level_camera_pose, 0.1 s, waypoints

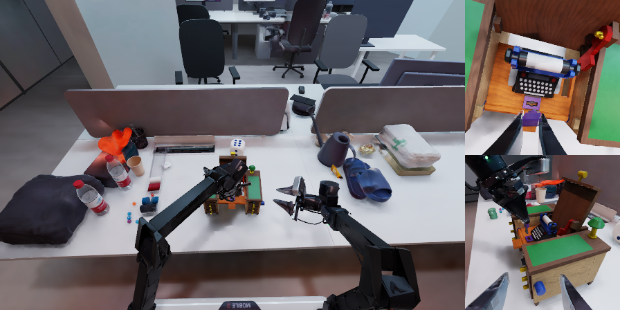R 186 677 431, -91 19 36, 37 -1 93, 48. L 1 703 464, 9 90 44, 97 -18 17, 17. Camera 865, 1 72 69, 100 -1 0
R547669358409519536537499593048 L500676366509590544597482517017

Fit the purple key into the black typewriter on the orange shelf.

R547669358409520537537500593049 L501677367504588547599491508003
